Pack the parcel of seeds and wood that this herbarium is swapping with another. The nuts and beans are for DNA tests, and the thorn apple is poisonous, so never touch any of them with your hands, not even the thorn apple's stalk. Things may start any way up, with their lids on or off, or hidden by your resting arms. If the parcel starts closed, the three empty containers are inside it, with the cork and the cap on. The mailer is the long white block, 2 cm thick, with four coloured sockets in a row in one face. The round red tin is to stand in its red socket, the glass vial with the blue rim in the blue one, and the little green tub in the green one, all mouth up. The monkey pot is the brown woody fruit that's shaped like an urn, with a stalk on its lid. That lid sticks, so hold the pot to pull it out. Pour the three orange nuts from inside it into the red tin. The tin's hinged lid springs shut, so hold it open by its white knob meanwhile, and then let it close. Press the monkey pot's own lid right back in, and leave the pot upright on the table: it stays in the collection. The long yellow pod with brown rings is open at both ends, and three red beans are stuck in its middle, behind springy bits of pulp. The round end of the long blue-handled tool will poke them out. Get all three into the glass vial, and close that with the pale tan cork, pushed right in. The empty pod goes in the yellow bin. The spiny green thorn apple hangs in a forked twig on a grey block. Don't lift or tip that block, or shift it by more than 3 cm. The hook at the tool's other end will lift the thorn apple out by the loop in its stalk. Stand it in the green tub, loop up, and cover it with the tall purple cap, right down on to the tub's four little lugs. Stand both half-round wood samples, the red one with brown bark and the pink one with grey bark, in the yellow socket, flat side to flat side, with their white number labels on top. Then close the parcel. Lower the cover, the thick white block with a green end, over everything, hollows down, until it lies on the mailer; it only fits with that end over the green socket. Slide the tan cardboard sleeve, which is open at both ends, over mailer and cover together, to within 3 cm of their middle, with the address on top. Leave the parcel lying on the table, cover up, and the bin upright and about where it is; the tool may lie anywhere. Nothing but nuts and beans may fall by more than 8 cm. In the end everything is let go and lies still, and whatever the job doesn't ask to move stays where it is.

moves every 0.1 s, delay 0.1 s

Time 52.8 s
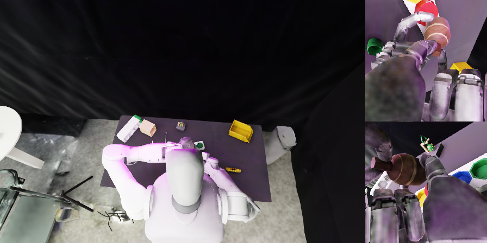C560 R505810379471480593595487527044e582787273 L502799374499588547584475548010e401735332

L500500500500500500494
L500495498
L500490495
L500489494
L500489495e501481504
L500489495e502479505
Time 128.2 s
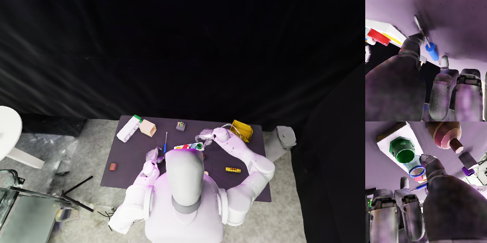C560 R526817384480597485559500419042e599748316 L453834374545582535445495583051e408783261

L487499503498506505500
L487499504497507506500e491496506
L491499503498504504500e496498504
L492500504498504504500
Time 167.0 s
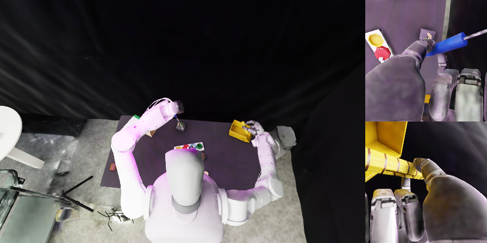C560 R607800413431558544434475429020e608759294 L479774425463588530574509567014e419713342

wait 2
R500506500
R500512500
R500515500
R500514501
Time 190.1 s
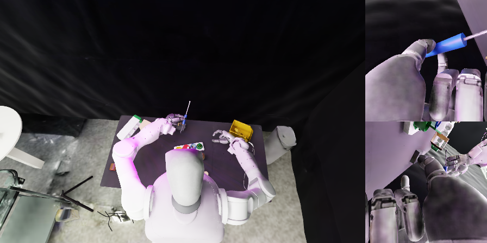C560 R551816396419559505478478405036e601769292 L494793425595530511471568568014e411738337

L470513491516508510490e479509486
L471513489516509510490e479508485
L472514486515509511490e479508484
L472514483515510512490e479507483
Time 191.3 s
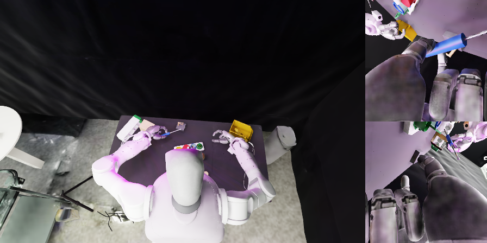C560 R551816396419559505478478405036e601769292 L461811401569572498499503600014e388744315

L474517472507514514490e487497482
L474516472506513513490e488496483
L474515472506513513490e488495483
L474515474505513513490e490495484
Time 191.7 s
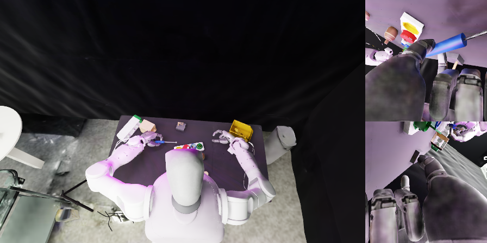C560 R551816396419559505478478405036e601769292 L450818388552585494520495598014e383743308

L475514475504512512490e491495486
L476512477503511511490e492495487
L477511479502509510490e493495488
L480510481502508510490e494495489
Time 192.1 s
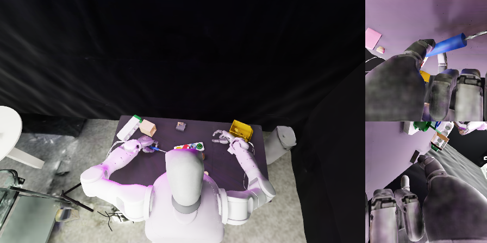C560 R551816396419559505478478405036e601769292 L440823378535593491538494592014e379741302

L482508484501508509490e495496491
L484506487501507507490e496497493
L487505490501505505490e497497494
L491504493500503504490e498498496
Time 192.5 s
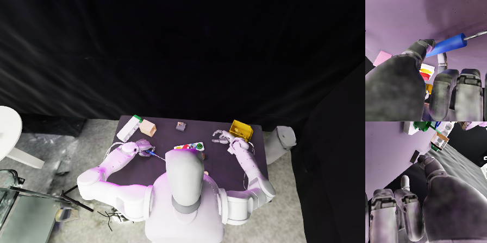C560 R551816396419559505478478405036e601769292 L433827372522597490548498588014e377739299

L495502496500502502490e499499498
L498500498e499499499
hold
hold
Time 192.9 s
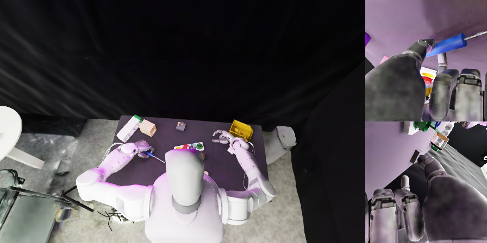C560 R551816396419559505478478405036e601769292 L431827370520597490550499586014e377739298

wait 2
L500502500
L500504500
L500504500499500501490
L500504500
L500504500
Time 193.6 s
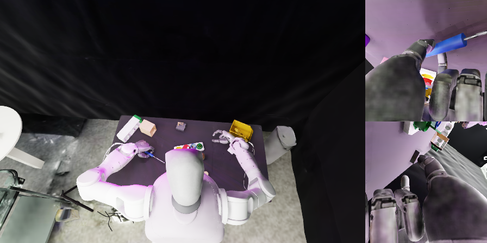C560 R551816396419559505478478405036e601769292 L431828370519598489550500586014e377739298

L500504500499499500490
L500504500
L500504500499500501490
L500504500
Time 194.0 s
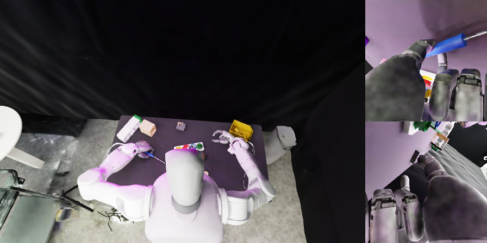C560 R551816396419559505478478405036e601769292 L431830370519597488550501587014e377740299

L500504500499500500490
L500504500
L500504500499499500490
L500504500
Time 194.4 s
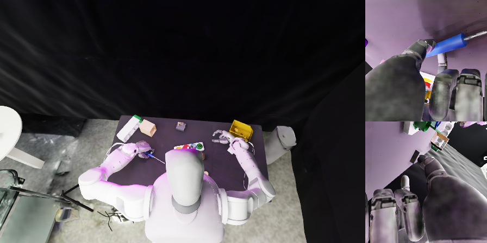C560 R551816396419559505478478405036e601769292 L431832370518597487550502587014e378741299

L500504500499500500490
L500503500
hold
hold
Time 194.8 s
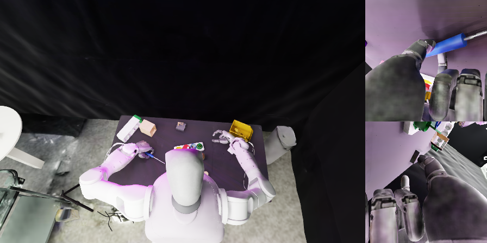C560 R551816396419559505478478405036e601769292 L431833370518597486550503587014e378741300

hold
L501500500500500500526
L501500500500500500526
L500499500500500500518
hold
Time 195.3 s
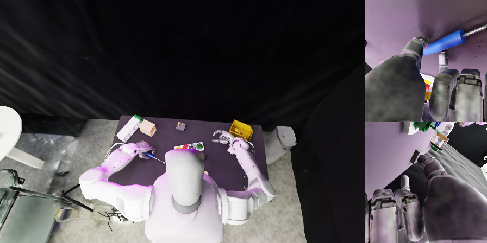C560 R551816396419559505478478405036e601769292 L431833370518597486550503587032e378741300

L500489500
L500478501
L499485502
L500496501
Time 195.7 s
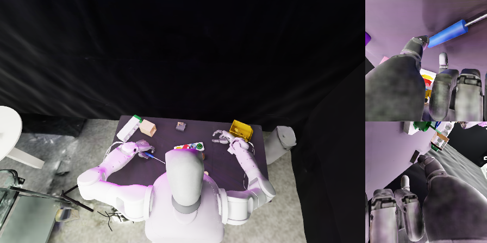C560 R551816396419559505478478405036e601769292 L431828370518597486550503587033e377739299

hold
hold
L501500498e500500500
L506501496499500499500e500502499
L512502493498501497500e501506498
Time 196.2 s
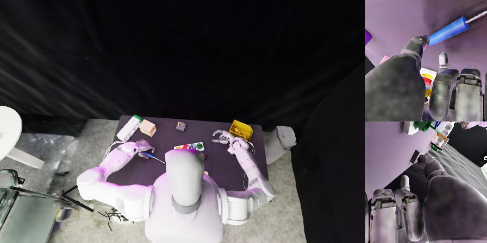C560 R551816396419559505478478405036e601769292 L432828370519597485550503587033e377740298

L519503488498502495500e501509497
L524504483497502494500e501510495
L528503481497502493500e502512494
L531502478497502492500e502514491
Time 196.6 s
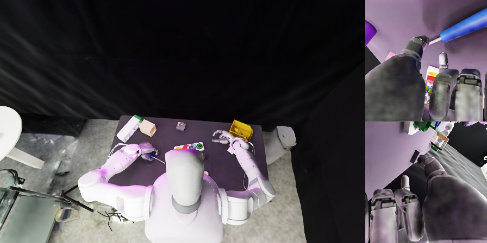C560 R551816396419559505478478405036e601769292 L441828365526595482552502585033e378743297

L532501475496501490500e502516489
L531500473496501490500e502517486
L531497473496500489500e503517483
L528495473496499489500e503516480
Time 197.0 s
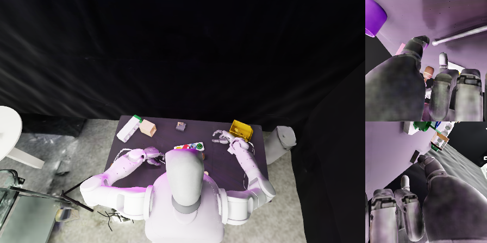C560 R551816396419559505478478405036e601769292 L454828355539589477553498585033e379749291

L525493472496498489500e503515477
L521492473496497490500e503514474
L516491474496497490500e503512471
L511490476496496491500e503509469
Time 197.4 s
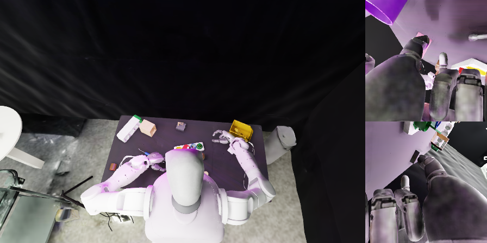C560 R551816396419559505478478405036e601769292 L464825344554580474550494587033e380755281

L506490478496494492500e502505468
L500491479497494493500e502501467
L496491481497494495500e502498467
L493492481497493497500e502495467
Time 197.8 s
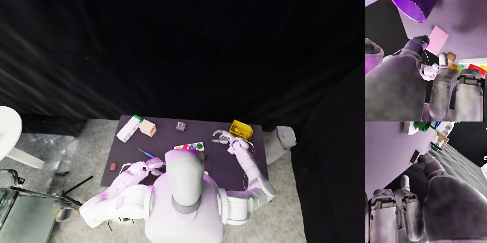C560 R551816396419559505478478405036e601769292 L466820335564573476542493591033e381757268

L490493483497493498500e502492468
L487493484498494499500e502490470
L486494485498494500500e502489473
L486495487498495500500e502488477
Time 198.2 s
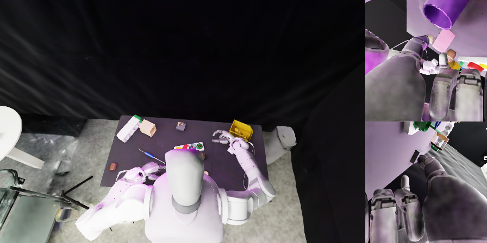C560 R551816396419559505478478405036e601769292 L462817328568570480533495594033e382754255

L487496488498496501500e502488480
L489496489498497501500e502488483
L490497492499497501500e501490487
L493498494e501492491
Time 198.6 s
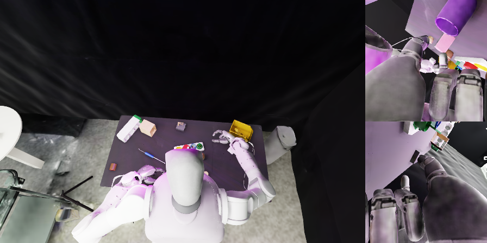C560 R551816396419559505478478405036e601769292 L456815324569571482527498596033e383749247

L496499496499499501500e500495495
L499499499e500498498
hold
hold
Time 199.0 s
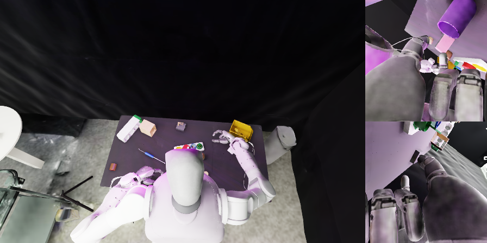C560 R551816396419559505478478405036e601769292 L455814322568571482526499597033e383747245

hold
hold
L500505500501500500531
L500510500500500500531
L500511499500500500516
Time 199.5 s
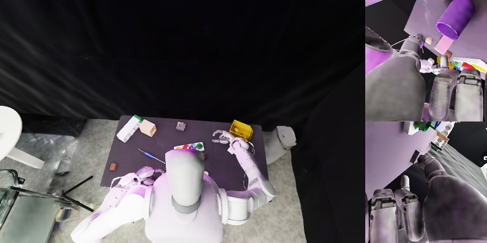C560 R551816396419559505478478405036e601769292 L455816323568571483525499597055e383748246

L500510499e495500510
L501509500e494498512
L500508500
L500506500
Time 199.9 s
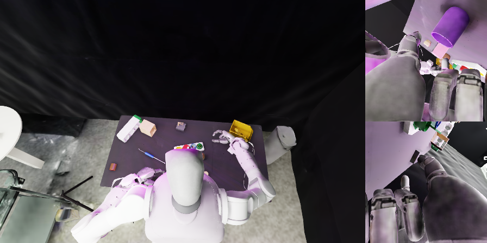C560 R551816396419559505478478405036e601769292 L455820322568571483525499597063e382749249

L500506500
L500506500e496499508
L500505500e495498510
L500505500
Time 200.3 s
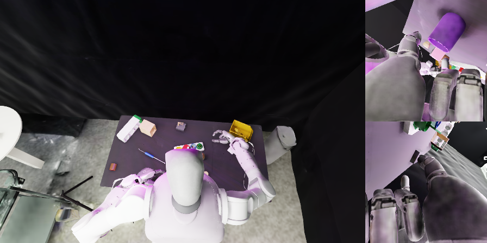C560 R551816396419559505478478405036e601769292 L455822322568571483525499597063e382749250

L500505500
L500504500
L500504500e497498507
L500504500e496497509
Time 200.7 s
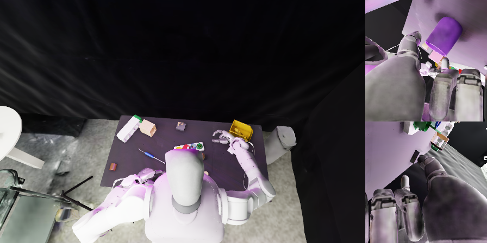C560 R551816396419559505478478405036e601769292 L455824322568571483525499597063e381750251

L499504501
L500504500
L500504500
L500504500
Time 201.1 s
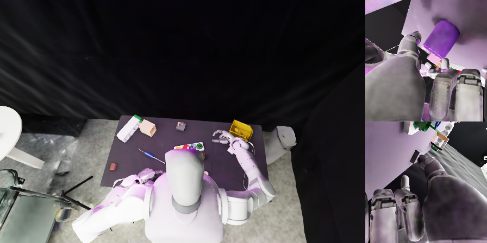C560 R551816396419559505478478405036e601769292 L455826322568571483525499597063e380750254

L500503500e497498507
L500503500e496497509
L499504500
L500502500
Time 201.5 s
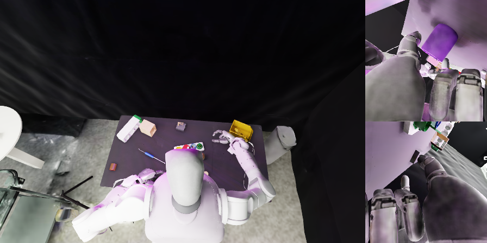C560 R551816396419559505478478405036e601769292 L455828322568571483525499597063e380750255

hold
hold
hold
L500500500500500500461
L500500500500500500461
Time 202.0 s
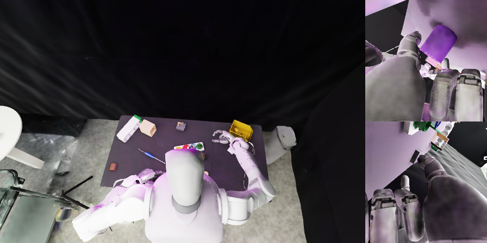C560 R551816396419559505478478405036e601769292 L455828322568571483525499597053e380750256

L500500500500500500485
L500500500500500500490
L500500500500500500490
L500500500500500500490
L500488501
L500475503
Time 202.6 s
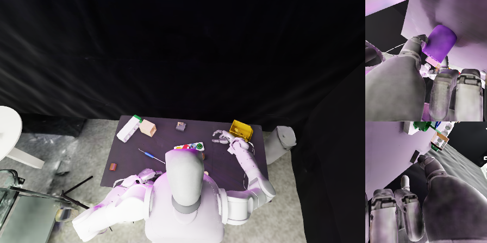C560 R551816396419559505478478405036e601769292 L455827323568571483525499597041e379749256

L499473509
L500475514
L500487509
L500498501
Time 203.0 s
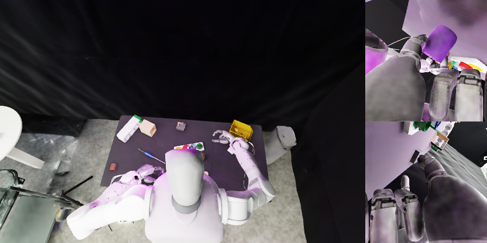C560 R551816396419559505478478405036e601769292 L455817327568571483525499597041e376743258

Le498497504
Le498497504
hold
hold
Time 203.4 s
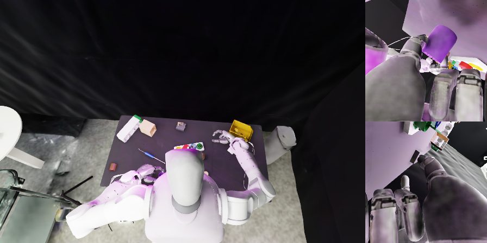C560 R551816396419559505478478405036e601769292 L455816327568571483525499597041e376742259

hold
L501497505500498499490e500501501
L505491518501492495490e503507499
L510483535502483489490e506516498
L512475549501476483490e510524498
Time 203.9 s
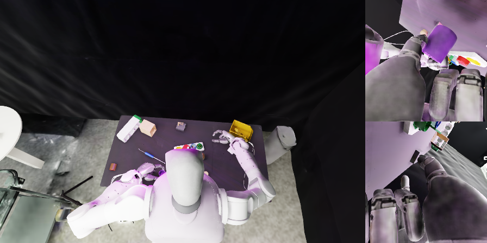C560 R551816396419559505478478405036e601769292 L457814332573567490516497599041e377745259

L512469559499471479490e514531500
L512465564497468475490e517537504
L513463563494468470490e521540511
L516464560489471467490e525542518
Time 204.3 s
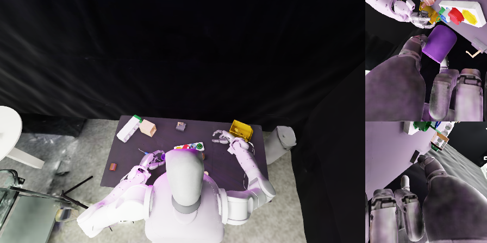C560 R551816396419559505478478405036e601769292 L462801357588539525471503596041e383758260

L522467554485477465490e527541525
L531470544483483465490e529537531
L540474535480489467490e530531535
L547476524479495471490e529525537
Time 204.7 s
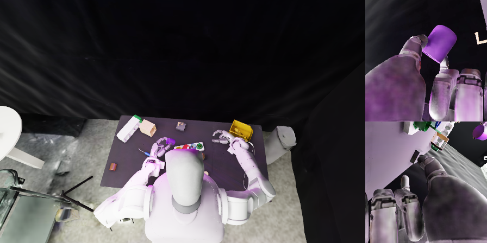C560 R551816396419559505478478405036e601769292 L475787380586499551456551574041e396775273

L550478514481500475490e526518536
L546481507484503480490e523512531
L537485502488503487490e517508524
L522491499493502493490e510504514
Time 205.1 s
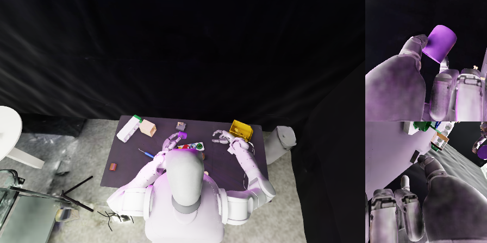C560 R551816396419559505478478405036e601769292 L492779384585487551475576561041e404781284

L508497499497501497490e503501505
hold
hold
hold
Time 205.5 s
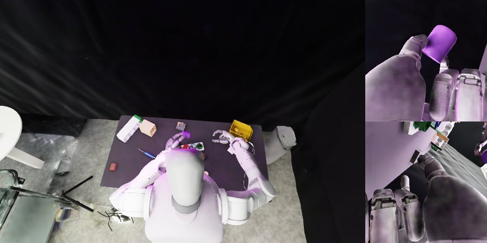C560 R551816396419559505478478405036e601769292 L496778383585485551480579558041e406782287

hold
R500500500500500500526
R500500500500500500526
R500500500500500500514
hold
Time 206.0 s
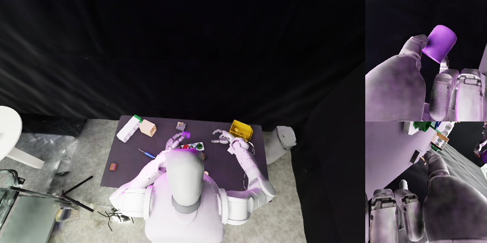C560 R551816396419559505478478405060e601769292 L496778383585485551480579557041e406782287

hold
hold
R492495500502499502500e499501500
R471484499507498508500e497504499
R446469495513497516500e495507497
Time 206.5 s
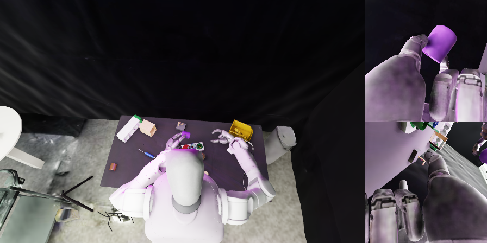C560 R548814396417556506480480404060e600770292 L496778383585485551480579557041e406782287

R432456488516497523500e493510495
R430447482516498526500e491511494
R437444477515499526500e491511494
R450447475513501524500e492510494
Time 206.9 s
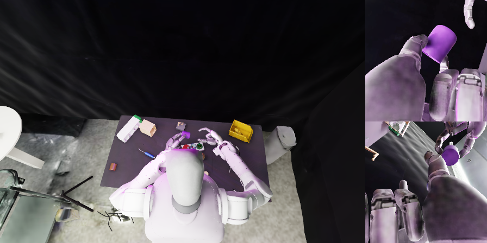C560 R518791388402517513487499401060e597774290 L496778383585485551480579557041e406782287

R466459478509502519500e493508495
R482475486505501512500e496505497
R494491495502500505500e498502499
hold
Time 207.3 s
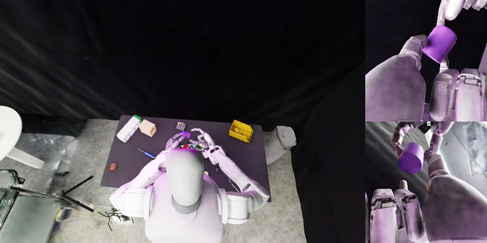C560 R509779382401497515485505401060e595776289 L496778383585485551480579557041e406782287

hold
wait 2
R492500501e496502503
R479500503e488507508
R477500504e487507509
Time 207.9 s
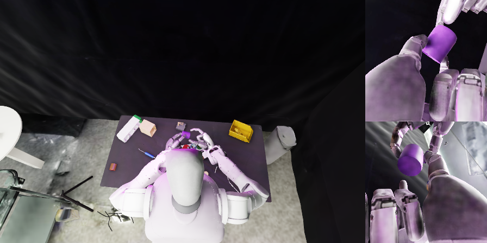C560 R506779382401497515485505401060e594777289 L496778383585485551480579557041e406782287

R488500502e493504505
R498500501
hold
hold
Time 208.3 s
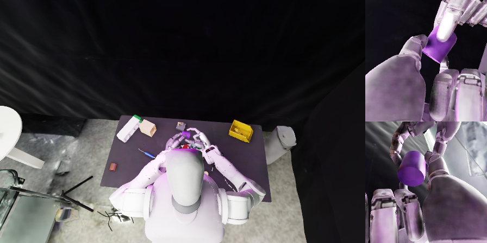C560 R501779383401496515485505401060e591779291 L496778383585485551480579557041e406782287

hold
R500500500500500500463
R500500500500500500463
R500500500500500500485
R500500500500500500489
